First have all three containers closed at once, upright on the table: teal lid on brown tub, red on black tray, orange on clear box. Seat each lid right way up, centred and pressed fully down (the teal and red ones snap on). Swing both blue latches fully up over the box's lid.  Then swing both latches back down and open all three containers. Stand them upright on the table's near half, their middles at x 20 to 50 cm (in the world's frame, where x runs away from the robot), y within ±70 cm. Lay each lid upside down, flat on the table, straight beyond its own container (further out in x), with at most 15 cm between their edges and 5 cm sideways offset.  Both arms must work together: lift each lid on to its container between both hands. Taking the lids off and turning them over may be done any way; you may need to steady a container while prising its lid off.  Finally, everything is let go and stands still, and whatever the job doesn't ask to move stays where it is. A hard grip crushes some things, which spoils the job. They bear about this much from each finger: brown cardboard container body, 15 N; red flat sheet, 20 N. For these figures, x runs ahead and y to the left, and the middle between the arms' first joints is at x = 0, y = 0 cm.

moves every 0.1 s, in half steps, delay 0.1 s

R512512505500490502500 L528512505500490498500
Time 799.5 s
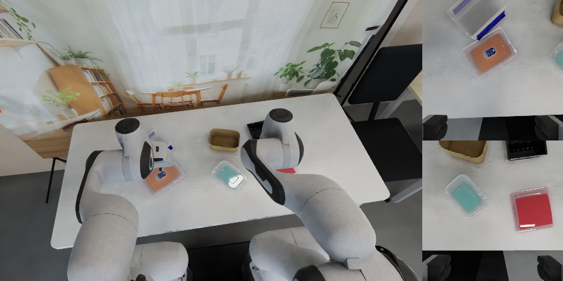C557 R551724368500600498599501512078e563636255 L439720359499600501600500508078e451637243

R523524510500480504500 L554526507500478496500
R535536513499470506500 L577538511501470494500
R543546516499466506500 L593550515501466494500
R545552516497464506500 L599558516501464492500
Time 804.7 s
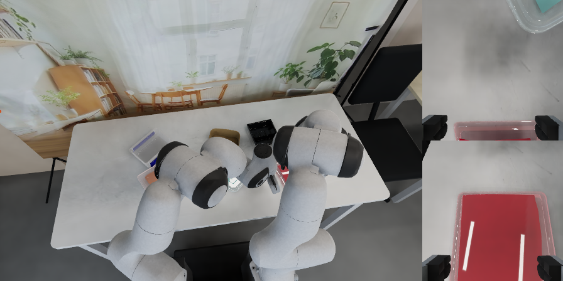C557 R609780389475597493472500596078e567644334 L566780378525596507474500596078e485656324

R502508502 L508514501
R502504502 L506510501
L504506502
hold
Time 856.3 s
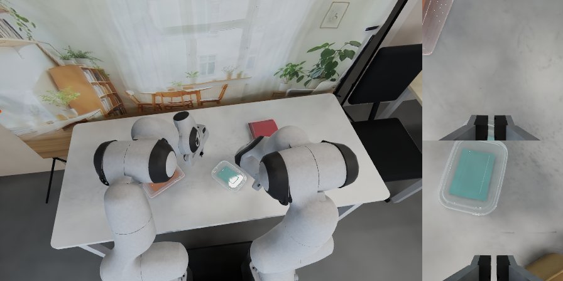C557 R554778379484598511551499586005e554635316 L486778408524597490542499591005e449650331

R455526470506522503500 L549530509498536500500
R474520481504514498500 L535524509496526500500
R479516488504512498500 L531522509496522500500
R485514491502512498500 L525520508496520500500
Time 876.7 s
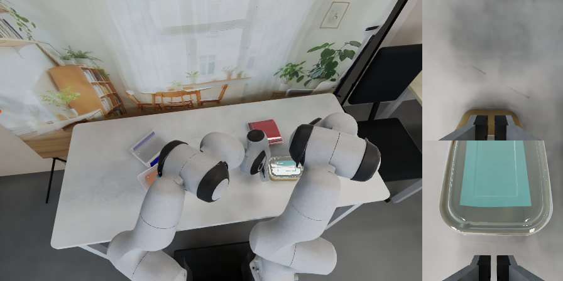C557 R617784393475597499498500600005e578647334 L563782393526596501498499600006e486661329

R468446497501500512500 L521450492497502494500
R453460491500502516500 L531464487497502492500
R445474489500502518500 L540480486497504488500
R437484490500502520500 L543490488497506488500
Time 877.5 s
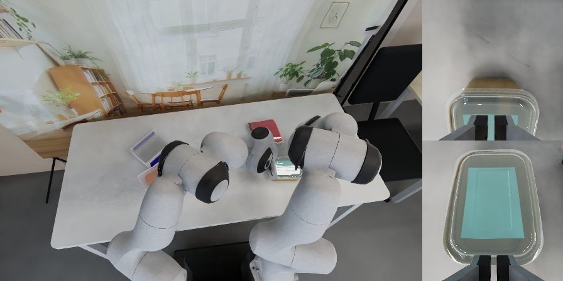C557 R608780393467594498499502600005e576644331 L573776392535594500498500600006e486661329

R478508496503500510500 L512526505501504494500
R484512496503500510500 L508524505
R488510499505500509500 L506514503
R490514501505500509500 L506512503
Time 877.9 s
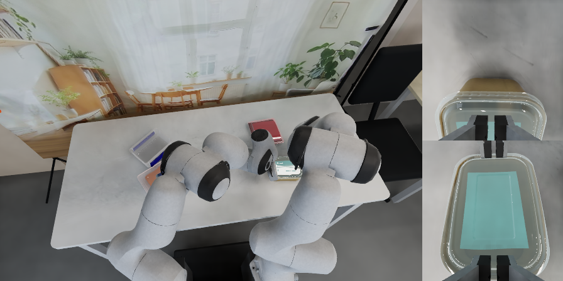C557 R606781393466594498500502600005e576644331 L574781392536593500499500600006e487664331

R492516501505498507500 L506510503
R494514503505498507500 L506510501
R496516504505498507500 L506514501
R495520506507498507500 L506520501
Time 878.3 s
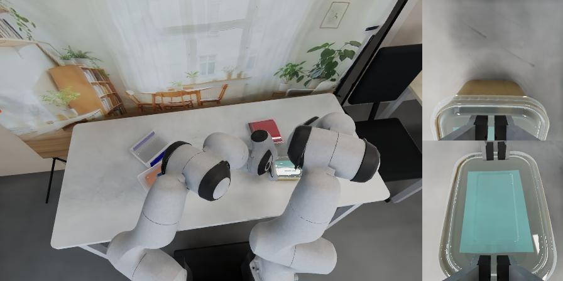C557 R605782392465594498501503600005e576645332 L574782393536593500499500600006e488665332

R495522506505498507500 L506522501
R495522506506498505500 L506522501
R496522504506498505500 L506522501
R496522504506498505500 L506522501
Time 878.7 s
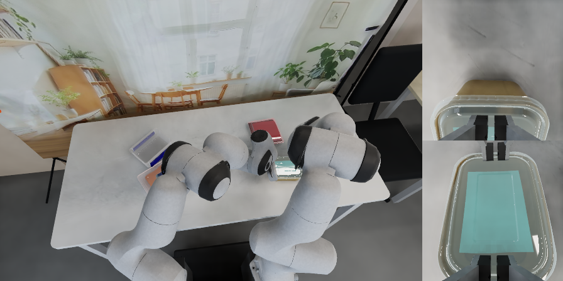C557 R605783392464593498501502600005e576645332 L574782393536593500499500600006e488665332

R496522504506498505500 L506522501
R496522504506498505500 L506522501
R496522504504498504500 L506522501
R496522504504498504500 L506522501
R496522504504498504500 L506522501
R496494504504498504500 L506494501
R496466504504498504500 L506466501
R492444521504496504500 L499444512
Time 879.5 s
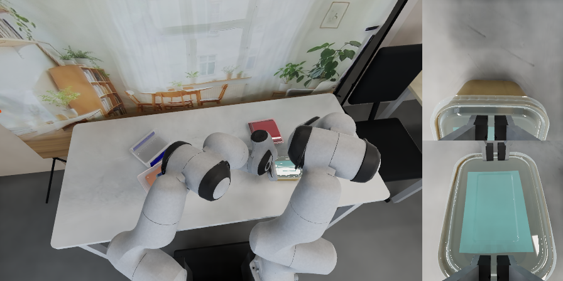C557 R605782392464593499501502600005e576645332 L574782393536593500499500600006e487665332

R488424537504496502500 L492426523498500498500
R482432563504494502500 L478436544498500500500
R476450580502494502500 L464452561496498504500
R471472590500492504500 L457474574495496506500
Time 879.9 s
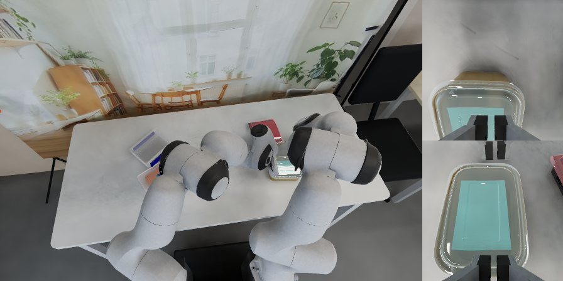C557 R605776398466594500499500600005e575644331 L574775398538593502497499600006e486664331

R477488568498494504500 L464488557
R481500573498492504500 L468496559
R484506579498492504500 L474502564498500504500
R485506593498492504500 L471504576
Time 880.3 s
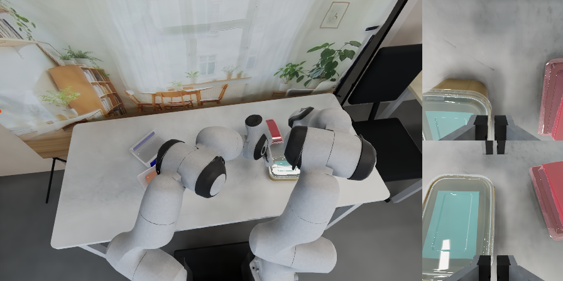C557 R602773408467594500497499600005e574645333 L568772407536593502494500600006e484664333

R487504575498494504500 L478504560498500504500
R486504579496494504500 L476504566
R486504583496492502500 L475504572498500504500
R485502595498492502500 L470504582500500504500
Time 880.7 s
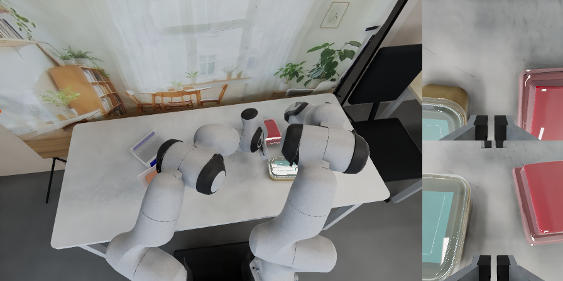C557 R600774420468595499494499600005e574650339 L564773418535594503491500600006e483668336

R487502577498494504500 L476504566
R486504579498494504500 L473504570499500506500
R488504583496492504500 L473504574497500506500
R487502591496492502500 L470504580497500506500
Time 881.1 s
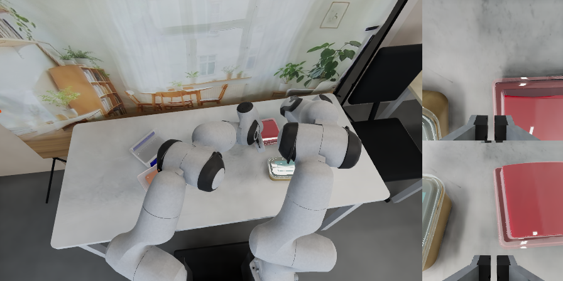C557 R598774432469595498491499600005e574655345 L560773428534594504488500599006e483672339

R488500579498494502500 L475502568
R489502571498494504500 L476504564499500506500
R492502562498494504500 L479504556499502506500
R495500556496494504500 L481502550499502506500
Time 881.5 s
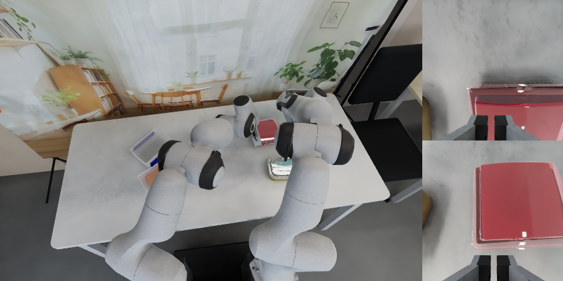C557 R596775441470595498488499599005e574660350 L556774436534594504486501599006e483677342

R495498550496496504500 L484502545499502506500
R496496544498496504500 L484500539
R496496538 L485500533
R497496532 L485500529499502506500
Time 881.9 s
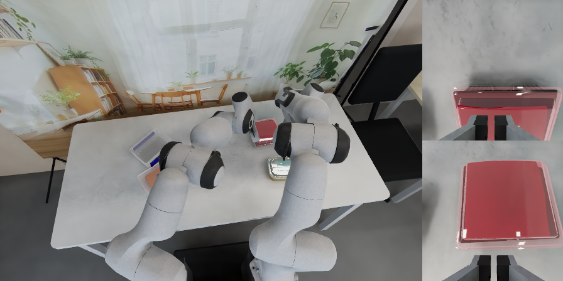C557 R595776448471596497487499599005e574665353 L555774442533594504485501599006e483682345

R495494528498498504500 L485500527
R495494528498496504500 L483498527
R495494528498496504500 L483498527499500506500
R496494522498498504500 L484498521
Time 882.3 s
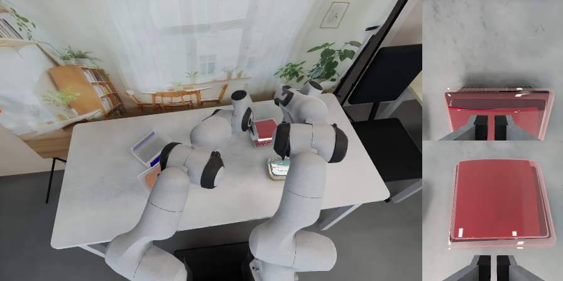C557 R595776452471596497486499599005e574668355 L554775445533594504485501599006e483685346

R496494516497498506500 L487498515
R499492510495498506500 L489498511
R499492506495498506500 L489496507
R499490506 L489496507
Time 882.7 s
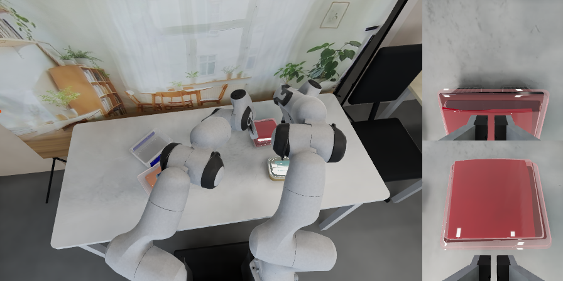C557 R594776453471596496485499599005e574669356 L553775447533594505485500599006e483686346

R500492504 L491496505
R502492504 L494498503
R502496502
R502498502
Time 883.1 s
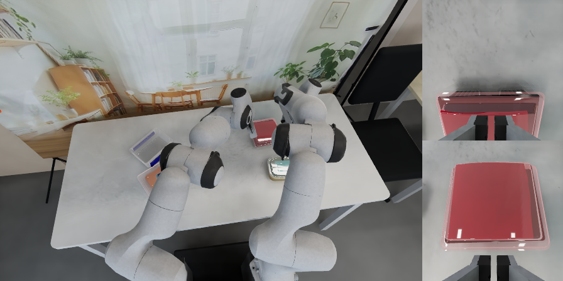C557 R594775454470595495485500599005e574670356 L552774448531595504486500599006e482687347

hold
hold
hold
hold
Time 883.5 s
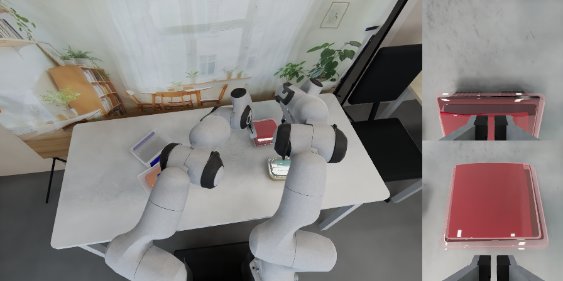C557 R594775454469595495485501599005e575671356 L552775448530595504485500599006e482687347

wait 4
R502516500 L496514500
R502532500 L494530499
R502542502502498498500 L496542500500498500500
R500548504 L498546502
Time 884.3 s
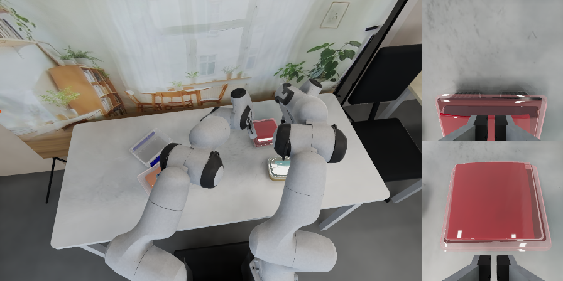C557 R594776454469595494485501599005e575671357 L552775447530595504485501599006e482687347

R501536508 L502534504
R501530508 L505528507
R501526508 L507524509506498499500
R501520508 L509518509506500499500
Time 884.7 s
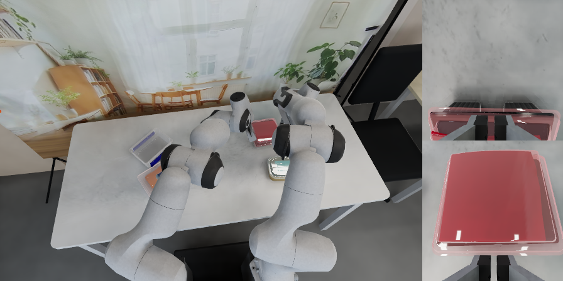C557 R593782453469595493485502599005e575674358 L551782447530596502484503599006e482690348

R501520508 L509518507506500499500
R499522508 L511518507
R501520508 L511518507
R499520508 L511518507
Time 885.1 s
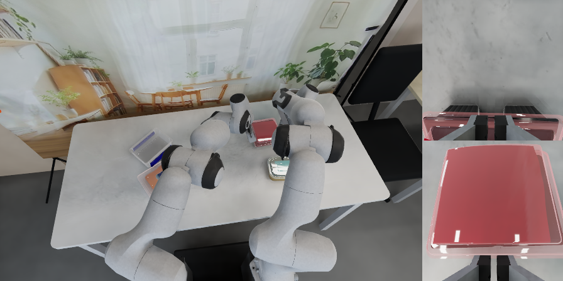C557 R593785453469595493485502599005e575675359 L551784447530595502484503599006e483692348

R499522508 L513520507
R499518508 L513516507
R501514508 L511512507
R503510508 L511508507
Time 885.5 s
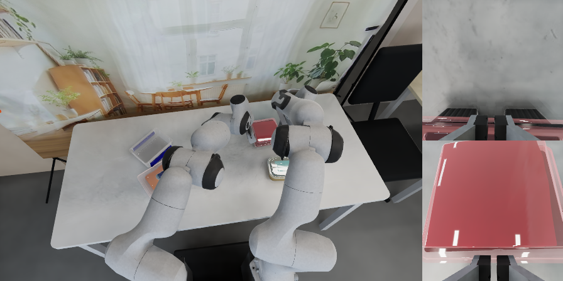C557 R592787453469595493485502599005e575676359 L551786447530595502484503599006e483694348

R503506508 L509504507
R503504506 L510502505
R502502504 L508502505
L506504503
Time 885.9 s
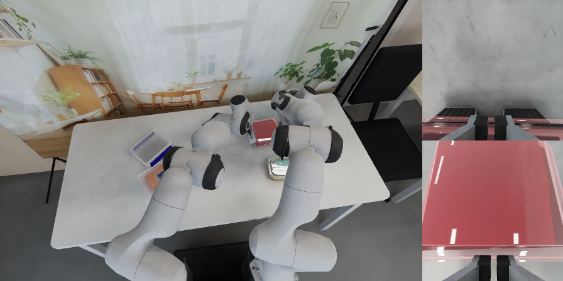C557 R593788454470595495484501599005e575677359 L552786447530595503484502599006e483695349

L504504502
hold
L496500504
L496500504
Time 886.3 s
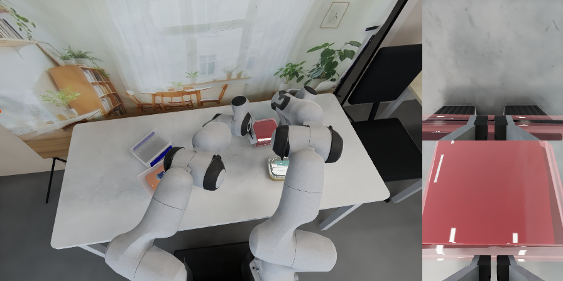C557 R593788454470595495483500599005e575677360 L553787447531595505484500599006e484695348

hold
hold
hold
hold
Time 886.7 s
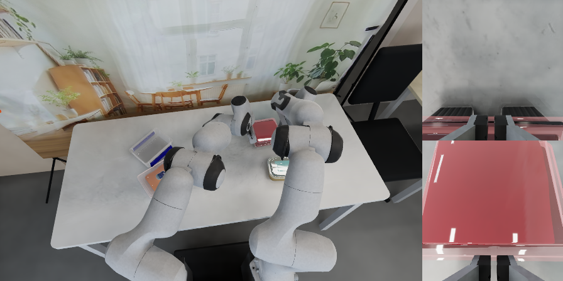C557 R593788454470595495484500599005e576677359 L553787448530595505484500599006e484695348

R496500498 L504500498
R492502495500502502500 L508500499
R488502495 L512500501
R487502493 L514500501
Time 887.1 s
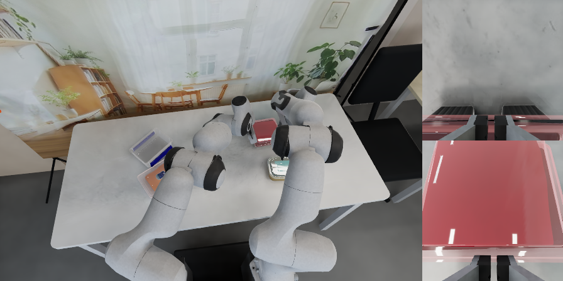C557 R592788454469595495484500599005e576677360 L553787448530595505484499599006e484696348

R485500493 L516500502
R483500490 L516502502
R487500491 L512500501
R483498488 L514500501
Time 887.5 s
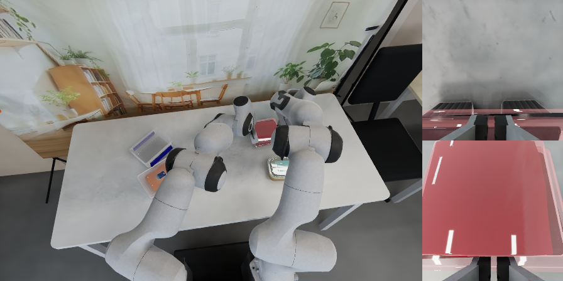C557 R591788455469595496484499599005e575677360 L555787449530595506485498599006e485697348

R477498488 L520500498
R477498486 L518500496
R475498486 L518500496
R475498486 L517500494
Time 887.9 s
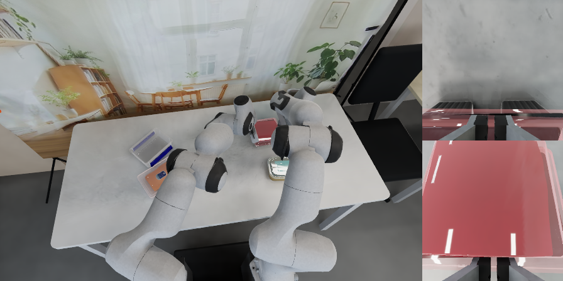C557 R591788455469595497484498599005e575677360 L556787449530595506485498599006e486699348

R475498486 L517500492
R473498483 L517500492
R473498483 L517500492
R473498483 L517500492
R473498483 L517500492
R473498483 L517500492
R475484488 L517486494
R479468490 L516470496
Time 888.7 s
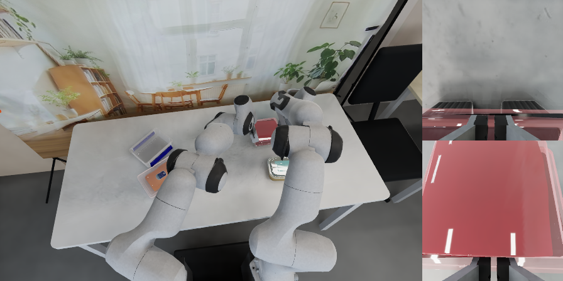C557 R592788455469595497484498599005e575677360 L556787450530595506485498599006e486700348

R480454494 L518454498
R482442496 L518442500
R481450492494500501500 L516450496
R479462488492500501500 L515462491
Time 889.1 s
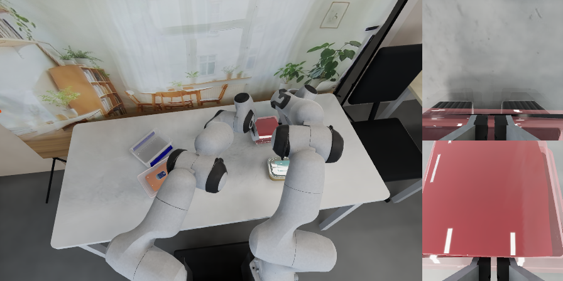C557 R592785456470595499485497599005e575676359 L556784451530595507485498599006e486699348

R478476482490500501500 L513474487494500499500
R476484482490500501500 L513482485494500499500
R476486480490500501500 L511484485494500499500
R476486482490500501500 L513484485
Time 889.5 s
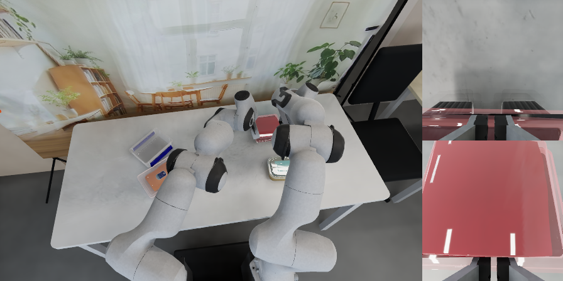C557 R592782457470595499484496599005e575674358 L556781452530595506485498599006e486699348

R476486482490500501500 L513484485
R477486484490500501500 L513484487
R477486484492500499500 L513484489
R477486486492500499500 L513484489
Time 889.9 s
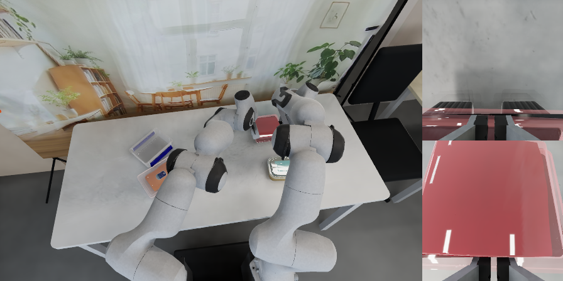C557 R592782457469595498484497599005e575674358 L556781451530595505485499599006e486699348

R477486486492500499500 L513484489
R477488486492500499500 L513484489
R477488486492500499500 L513486489
R481458492492500499500 L516458496
R482430496492500499500 L518430502
R473398489492500499500 L509398495
R464378478492500499500 L500378484
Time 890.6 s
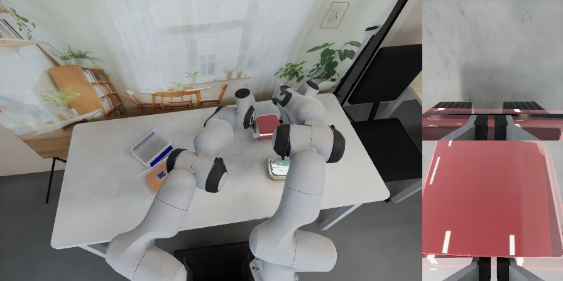C557 R592778457469595498484497599005e575672357 L557778452530595505485499599006e485697348

R440400454492502499500 L476398460
R420428430490502501500 L456424436
R408460415490502501500 L443454420
R399482404490502499500 L434474409496502498500
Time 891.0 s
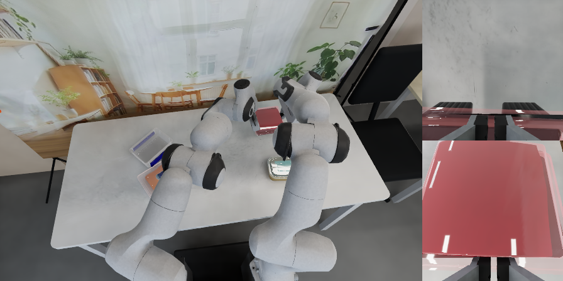C557 R589764456469595499485497599005e573664353 L553764451529595506485499599006e483686346

R395492402492502499500 L431484403498504496500
R397494402494504499500 L433486401499504494500
R397492400 L435486397499504492500
R399490398 L436482395499504490500
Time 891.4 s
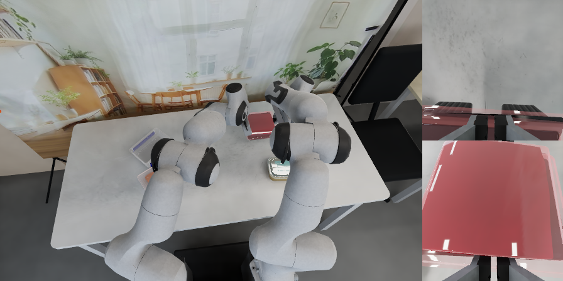C557 R578764447469595496485499599005e569656347 L542764443527596504485500599006e478672342

R401490400 L437482398499506490500
R401490400498506500500 L437480398501506492500
R401490400500506500500 L437480400501504492500
R403490402500506500500 L439480402501504492500
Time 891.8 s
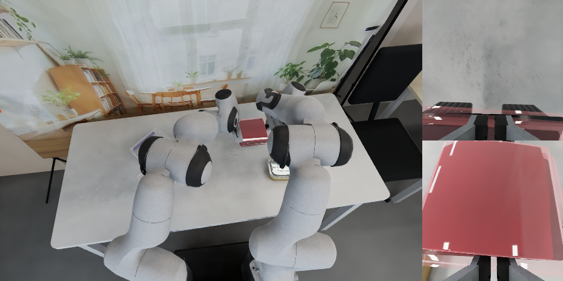C557 R568764438469595496486500599005e566650341 L532764434527596503486501599006e473662337

R403490402500506500500 L439480402501504492500
R403490402498506500500 L441482402503504492500
R407490405498506500500 L443482404503504492500
R407490405500506500500 L443482404503504492500
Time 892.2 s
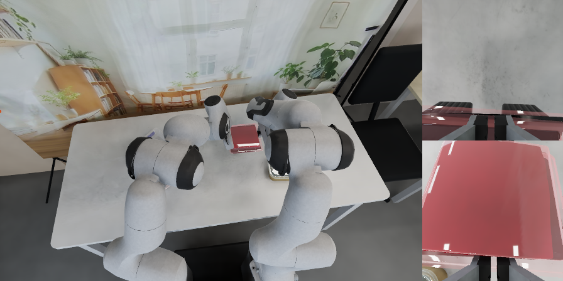C557 R556763427469595496487500599005e562644334 L520764424528596502488501599006e467653331

R405490404500506500500 L441482404503504492500
R407490405500506500500 L443482404503504492500
R407490405 L443484404505506494500
R407490405 L443484404505506494500
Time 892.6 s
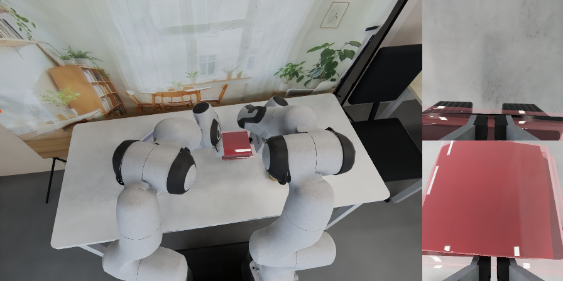C557 R545763417469595496488500599005e558640328 L509763414529596501489502599006e462646324

R410490407500506500500 L445484406505504494500
R410498407500506500500 L447492406505504494500
R410506407500506498500 L447498406504504496500
R422508416 L458502416504504496500
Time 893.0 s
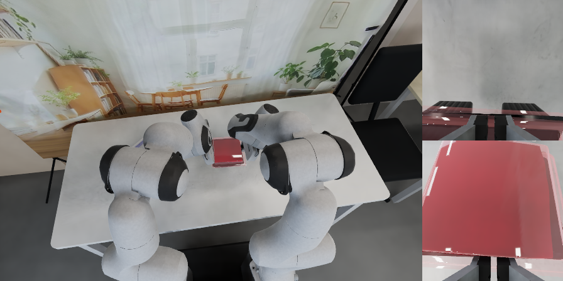C557 R534764407468595497490500599005e556637322 L498764404529596501490502599006e458641318

R434530429 L471524429502504496500
R447548443 L482544440502504496500
R462564456 L498560456502504496500
R471572471 L507568467
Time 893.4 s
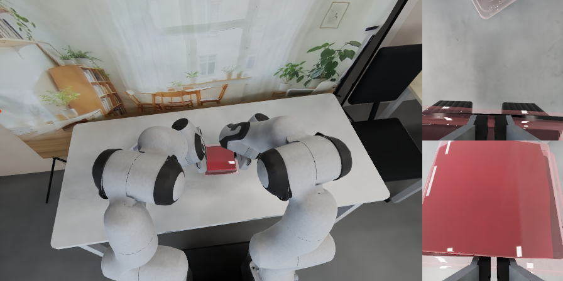C557 R527767400469595497491500600005e553636320 L491767398529596501491501600006e456639314

R478562482 L514558477
R481556488 L518554484
R483548492 L519546488
R482542496 L519542492
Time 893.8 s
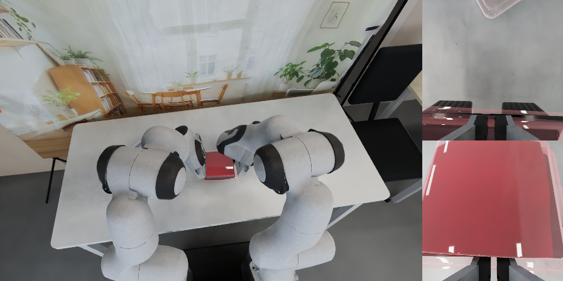C557 R525776396470595497493501600005e552639325 L489776394529596501491501600006e457642319

R482538500 L519536494
R482532500 L518532496
R484526502 L516526496
R486522501 L515520495
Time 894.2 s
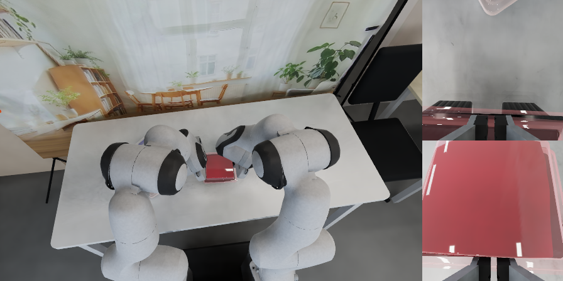C557 R525781396470595497493501600005e552641329 L489780394529596501491501600006e457644323

R488518501 L513518495
R490518501 L511516495
R492518501 L509516495
R496518502 L509516493
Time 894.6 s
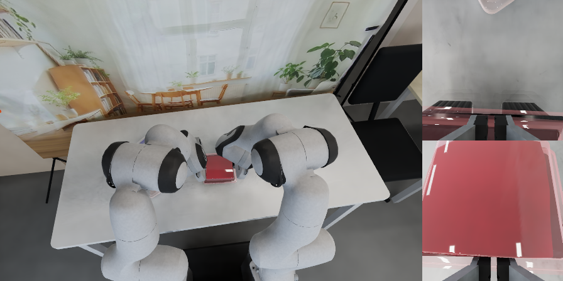C557 R525783396470595497492501600005e551642331 L489782394529596501491501600006e457645324

R496514502 L509514493
R496512502 L509512493
R494508501 L509508493
R494508501 L509508493
